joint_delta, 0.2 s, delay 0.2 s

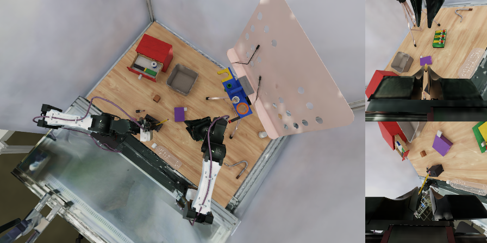R joints 22 88 89 -59 -31 62, 283 -70 262, 24 65 -72, -42 -60 -68, 32. L joints -61 52 47 -16 -12 20, 197 54 245, 63 -69 -35, -77 -51 -39, 8. Camera 170 -107 1087, 13 8 -99, 60 -80 1

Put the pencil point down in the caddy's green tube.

R519498519546487566499 L472478439649460595492
